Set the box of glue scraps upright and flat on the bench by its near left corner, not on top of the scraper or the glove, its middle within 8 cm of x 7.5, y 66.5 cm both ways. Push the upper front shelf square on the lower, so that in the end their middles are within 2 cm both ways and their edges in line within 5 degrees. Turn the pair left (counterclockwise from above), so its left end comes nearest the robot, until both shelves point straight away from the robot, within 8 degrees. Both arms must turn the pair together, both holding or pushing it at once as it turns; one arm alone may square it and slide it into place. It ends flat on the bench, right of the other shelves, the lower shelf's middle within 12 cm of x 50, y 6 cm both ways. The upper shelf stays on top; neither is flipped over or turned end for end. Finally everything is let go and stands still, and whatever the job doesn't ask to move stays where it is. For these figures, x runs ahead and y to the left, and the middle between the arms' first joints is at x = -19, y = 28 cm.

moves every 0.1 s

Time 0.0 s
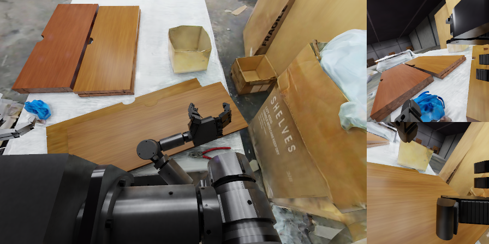C564 R527648338494534594405470505124e513649244 L316647329498535594600497503129e282635252

L502501500e500500501
R501498500 L510501501497501500500e503500505
R501498500 L518503501494502500500e504500510
L525504501492504501500e506499513
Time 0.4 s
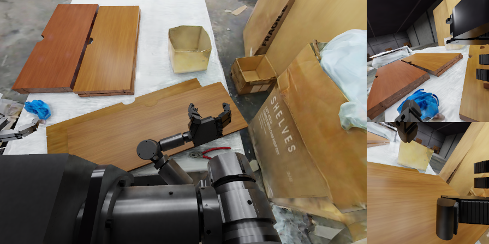C564 R527648338494534594405470505124e513649244 L321649328500543590600497501129e283634254

L531505500490505502500e508498518
L536505498489505504500e509497520
L539505495487506505500e510496522
L540504492487507507500e511494525
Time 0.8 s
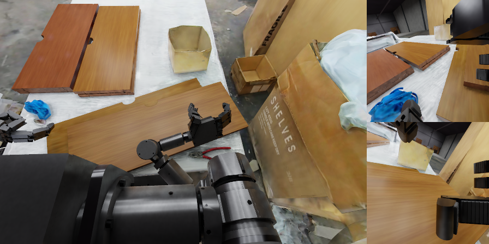C564 R527648338494534594405470505124e513649244 L335653326503561579600503494129e287633263

L539503489487507510500e511492526
L537502486488508512500e510489527
L533501483489508514500e510487527
L527500482491507517500e510485527
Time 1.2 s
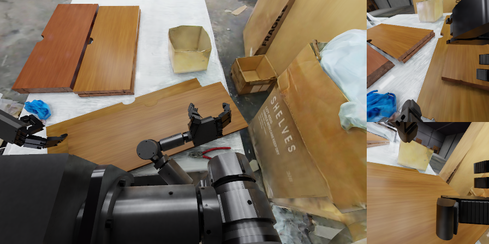C564 R527648338494534594405470505124e513649244 L349656319496577564596521481129e290628274

L520500481493507519500e509483526
L513499481495505519500e508482524
L508498483498504520500e508481523
L502499485499504520500e507481521
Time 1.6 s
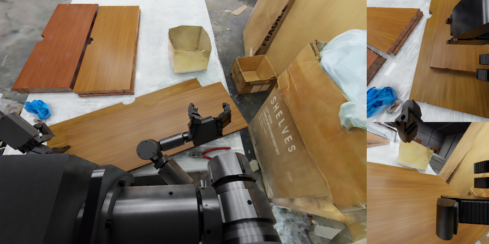C564 R527648338494534594405470505124e513649244 L353657311475579556584546472129e293621284

L498498487500503518500e506481519
L495497490502501516500e504482516
L494497493503501515500e504484513
L494497495503501512500e504486511
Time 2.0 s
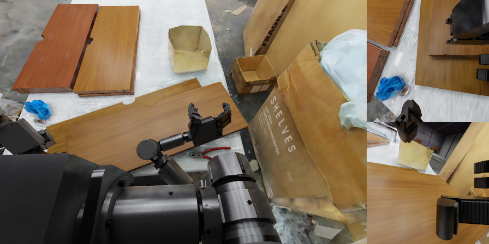C564 R527648338494534594405470505124e513649244 L350656306457570557569566471129e295614290

L495497497503501508500e502490507
L498498498502500505500e501494505
L501498499e501497502
L503498500
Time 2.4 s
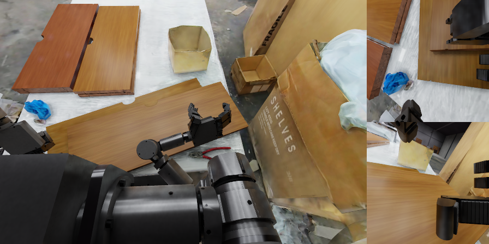C564 R527648338494534594405470505124e513649244 L348656305452566557565571472129e295612292

L503499500
L502499500
L502498500
L502499500
hold
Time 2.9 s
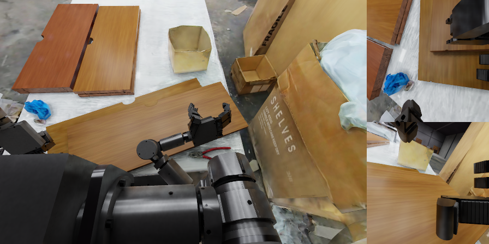C564 R527648338494534594405470505124e513649244 L349656306452566558565571472129e295611292

hold
hold
R503501500499500500500e502500500
R510504500495500501500e508501501
R518507501490501502500e515502503
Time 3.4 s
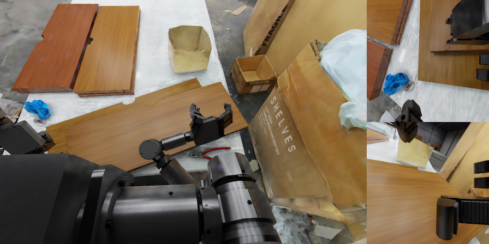C564 R530649338495540592405470507124e516650244 L349656306452566558565571472129e295611292

R523508502487500503500e521502506
R526508503486499504500e527502506
R526507503484497504500e530501508
R523503503484495503500e531499508
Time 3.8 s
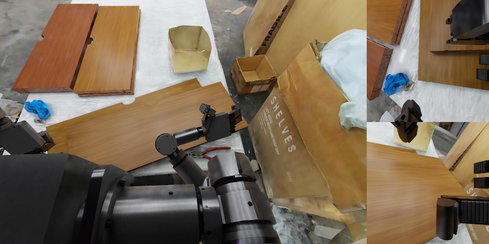C564 R541653339490561579406469512124e526650247 L349656306452566558565571472129e295611292

R520500502485493503500e530498508
R516498502486492502500e528497507
R511495502489493501500e523497508
R507495501492494501500e517497506
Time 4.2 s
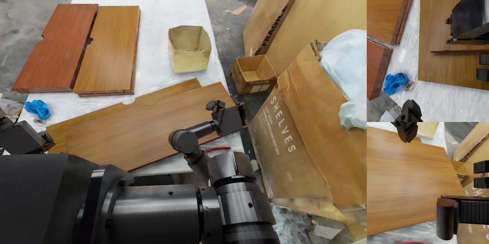C564 R547652340482575564405469509124e537649251 L349656306452566558565571472129e295611292

R504497501495496500500e511498503
R502498501e504499501
hold
hold
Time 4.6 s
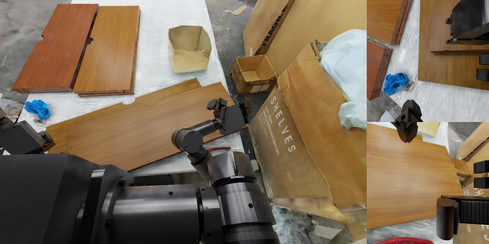C564 R548651340480577561405470507124e539648252 L349656306452566558565571472129e295611292

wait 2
R501502501e500500500
R506506502495499500500e502499502
R512510503490499499500e505498505
R516514504487498499500e507497507
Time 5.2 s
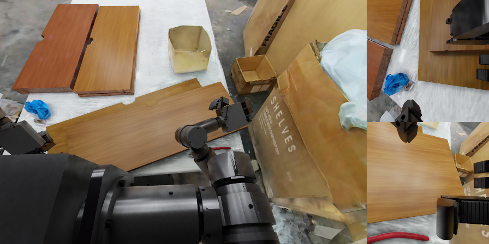C564 R552654341481583553405472509124e541648253 L349656306452566558565571472129e295611292

R520516504485497500500e509496507
R523516503484497500500e509495509
R522515502483497501500e509495509
R522512501485497503500e508495509
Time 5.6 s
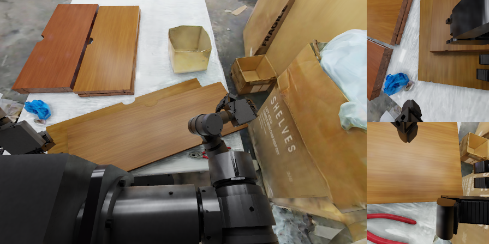C564 R562661342479593529404475511123e544646257 L349656306452566558565571472129e295611292

R520510500487496505500e509495507
R516507500489496505500e508495506
R512504500492497504500e505496506
R509502500495497504500e504497504
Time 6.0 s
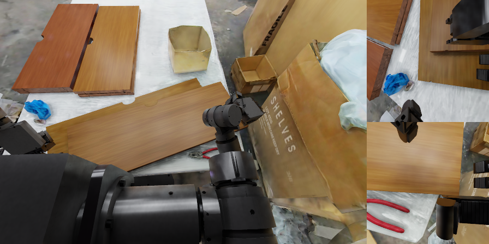C564 R568664342472595513405471510123e547644260 L349656306452566558565571472129e295611292

R505501500497498503500e502498502
Re500499502
hold
hold
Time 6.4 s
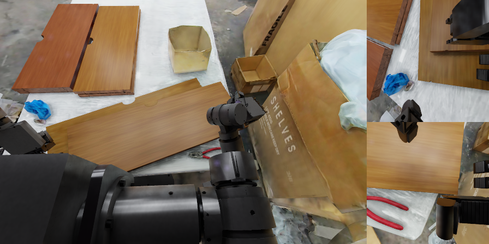C564 R569664342470595511405469510123e547644260 L349656306452566558565571472129e295612292

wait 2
R498505500 L502505501500500499495
R496511499 L503510501500501500495
R496513498 L503511500
R496513499 L504510501
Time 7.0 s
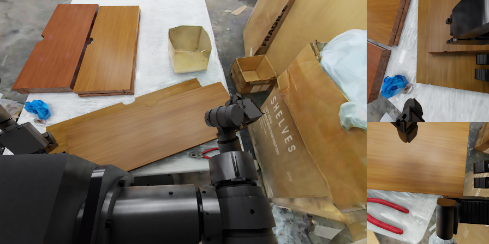C564 R568668342470595511405469510123e546645258 L350659306453566559564571472123e296613292

R496514499 L504511501e497498500
R498510499 L502508500e496496500
R494506497 L504503501
R489505496 L506502502
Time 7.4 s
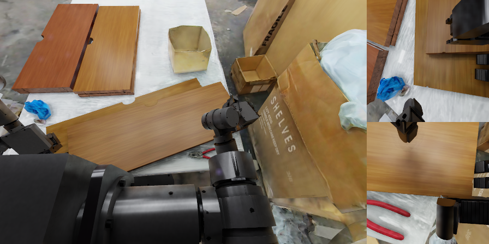C564 R566672341471595511405470510124e545645256 L352662306453566559564571472123e296612292

R489505496 L507502502
R489501496 L505502502
R487498495 L503500502
R488498496 L503500501
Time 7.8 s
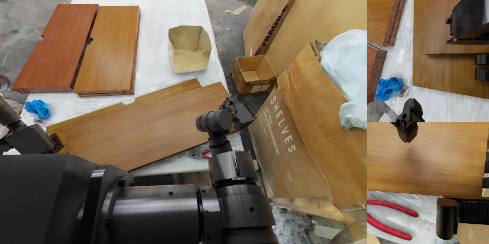C564 R561673339471595510405470510124e542647255 L353663306452566558563572471122e298613292

R488498498 L500500502
R486497500 L498499502
R491498500
R492499503 L496500502501499499500
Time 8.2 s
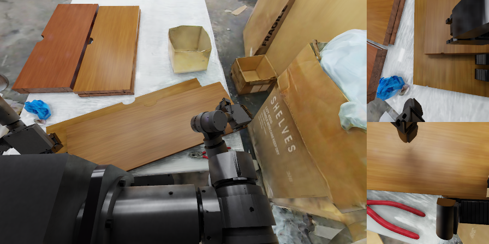C564 R557672338472595510405471511124e539647256 L351663306451566557563572471122e297612292

R488500506 L491500503
R486500507 L490500503
R486500507501499500500 L490500502
R487500507 L490499502
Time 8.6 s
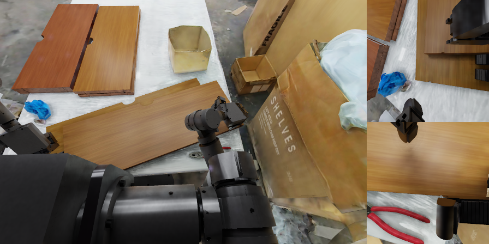C564 R552672340472595510405471510124e535647258 L346663307451565557564572472122e293611290

R488500506 L491499502e489493498
R488500505500499501500 L491500502500499499500e489493498
R487500506e497499508 L490500502
R486500507 L490500502
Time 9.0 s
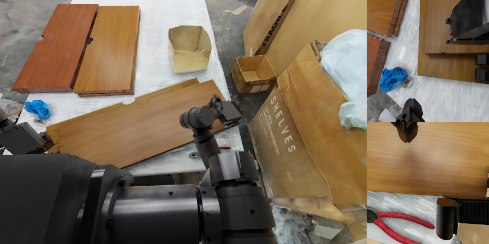C564 R547672342472595510405471509124e533647261 L342663307450566557564572473122e288609289

R486500507 L490500502
R486500506500499500500 L490499502
R487500505 L491499502
R488500506 L491500502500499499500
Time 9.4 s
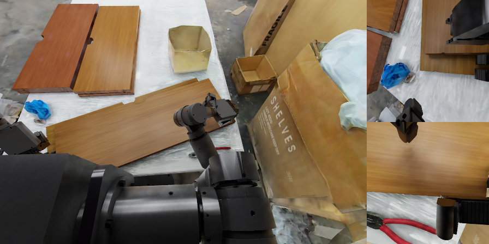C564 R542672345472595510405471509124e530647264 L337663308450566556564572473123e285608287

R487501506500499501500 L490500502
R486500506 L490500502
R486500506 L490500502
R486500507500499500500 L489500502
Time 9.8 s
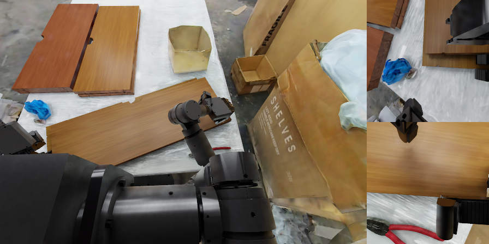C564 R536672347472595509405471508124e526646267 L332663308450566556565571474123e281607285

R487501506 L491500502500499500500
R487501506 L491499502
R486500506501499501500 L490499502
R486500506 L489500502
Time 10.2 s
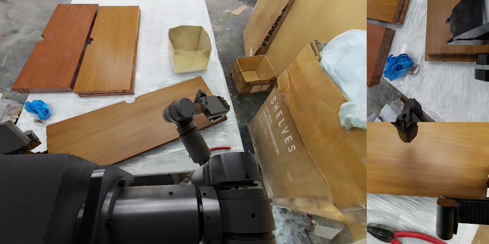C564 R531672349471595510405470507124e523646269 L327662308450566556565572474123e278605283

R486500506 L490500502500499499500
R486500506500499500500 L490500502
R487500506 L491500502
R498500506 L494500500
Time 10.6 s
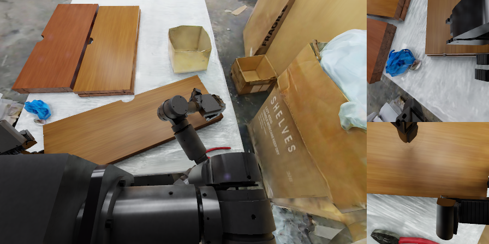C564 R527672351472595510405471506124e520645271 L323662309449566555565571474123e276604281

R508500505 L496499499e494493497
R511500505 L497499499e494493498
R512500506 L496500499
R512500505 L496500499
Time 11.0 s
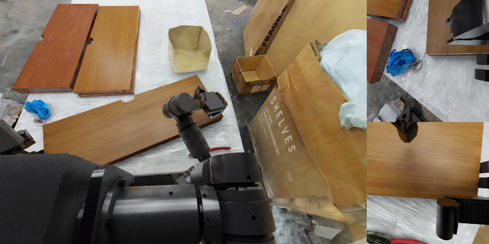C564 R531672354471595510405470506124e522644272 L322662309450566556566571475123e274602280

R512500505 L496499498
R508500503 L497500499
R505501496499501501500 L500501497
R506502490498502501500 L502502494
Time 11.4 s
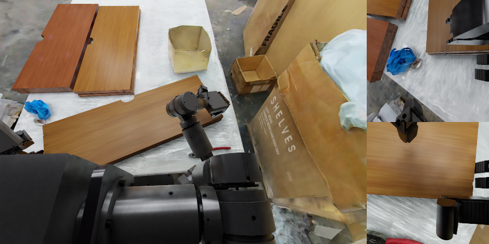C564 R534672354470595509405469506124e524644272 L321662308450566556566571475123e273601279

R507502488498502501500 L502502493
R507503487498502501500 L502502493
R507502488499503501500 L502503493
R507502488499503501500 L502503493
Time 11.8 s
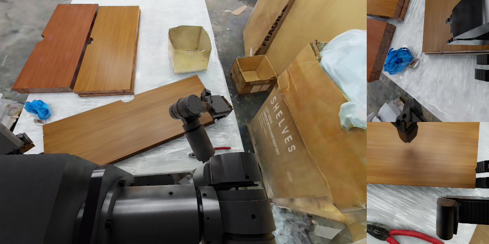C564 R537673349468595508406468510124e525645270 L322663305450566556566571475123e272602278

R506502488498502501500 L502502493
R505502492 L502501495
R505501492499502501500 L502502495
R506501489499503501500 L503503493
